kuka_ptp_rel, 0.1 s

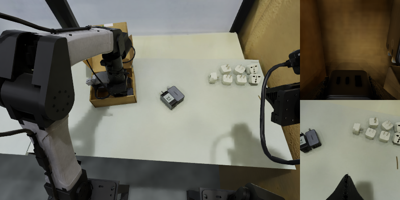R joints -20 50 58 -59 -25 -26, 239 -238 243, 67 21 -71, 26 -97 -4, 0. L joints -11 121 87 -65 -1 -110, 346 167 25, -15 5 -99, 98 16 -14, 40. Camera 38 -1 567, 47 8 -88, 7 -100 -5

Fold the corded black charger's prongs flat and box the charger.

R: PTP_REL {A1 0.00, A2 0.04, A3 0.07, A4 -0.09, A5 -0.03, A6 -0.07}
L: PTP_REL {A1 0.07, A2 -1.19, A3 0.11, A4 -0.27, A5 0.08, A6 0.08}
L: GRIP(54.7)
